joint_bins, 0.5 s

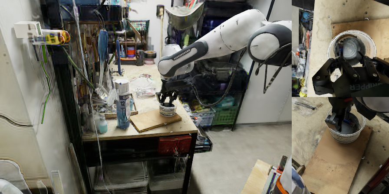R joints -3 19 -6 -105 4 125 12, 629 -87 62, 0 1 -100, 39 92 1, 46. Camera 85 634 561, 63 -64 -44, -71 -71 1

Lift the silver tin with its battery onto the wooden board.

129 128 126 128 129 128 128 131
